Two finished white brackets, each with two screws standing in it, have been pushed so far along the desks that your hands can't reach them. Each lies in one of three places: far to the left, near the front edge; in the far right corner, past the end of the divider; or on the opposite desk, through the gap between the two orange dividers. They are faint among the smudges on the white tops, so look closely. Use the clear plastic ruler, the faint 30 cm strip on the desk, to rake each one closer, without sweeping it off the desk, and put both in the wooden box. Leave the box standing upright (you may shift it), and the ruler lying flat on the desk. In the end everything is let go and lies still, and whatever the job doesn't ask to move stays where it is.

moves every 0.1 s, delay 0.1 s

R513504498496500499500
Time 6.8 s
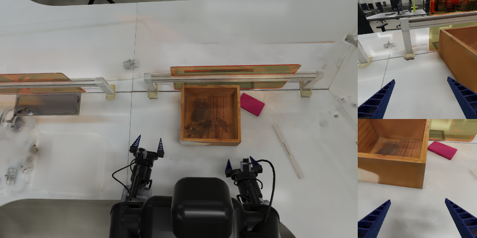C576 R551823275490558581599499513104e567759157 L442819302515523596599501484103e424775173

R525508496492499498500
R532507497491498496500
R532507497491499496500
R532506497491499497490
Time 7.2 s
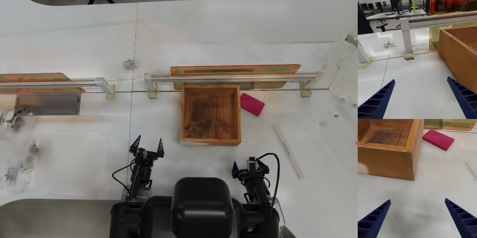C576 R562827272491569572599498514104e578757161 L442819302515523596599501484103e424775173

R532507497491499497490
R534508496491498496485
R534507496491498496490
R534507496490499496485
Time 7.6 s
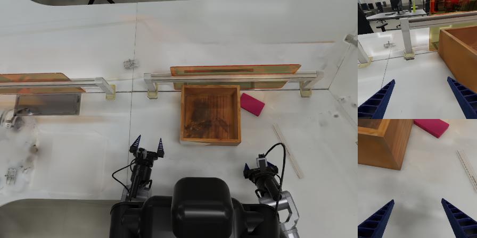C576 R575830269492578562599497517086e591752167 L442819302515523596599501484103e424775173

R534507496490499496490
R534507496491498496485
R534507495490498496490
R534507494490499497485
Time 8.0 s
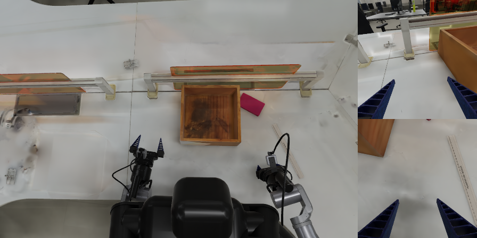C576 R586833267494586551598496519070e601746173 L442819302515523596599501484103e424775173

R534507496490498497489
R534508495490498496485
R534507495490498496490
R533508494490498497491
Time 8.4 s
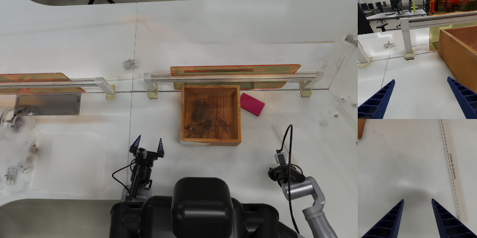C576 R601836263496593536597495523049e609740183 L442819302515523596599501484103e424775173

R534509495490497497500
R533509494489497497500
R533509494489497497500
R532510494489497497500
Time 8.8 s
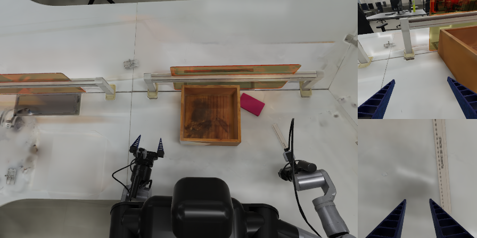C576 R614840261498598521596496529045e614737192 L442819302515523596599501484103e424775173

R530510495490497498500
R520506497494498499500
R514504498496499499500
R511504498496499499500
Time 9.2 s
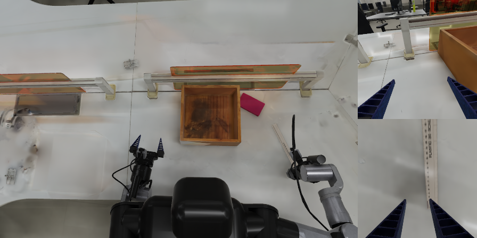C576 R622843258499599510595498532045e615737199 L442819302515523596599501484103e424775173

R512504498496499499500
R511504498496499499500
R511504498496499499500
R509503499497499500500
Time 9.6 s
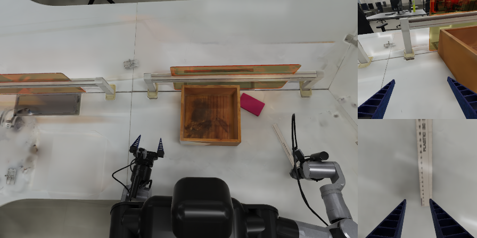C576 R627844258500600505594498534045e615739202 L442819302515523596599501484103e424775173

R506503499498499500500
R503502499
R503502498498499500500
R504502498
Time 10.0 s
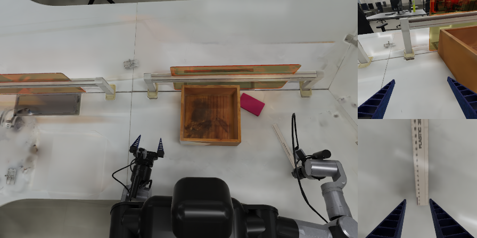C576 R629845257500600502593499536045e615740204 L442819302515523596599501484103e424775173

R504503499498500500500
R505503499498499500500
R503502499
hold
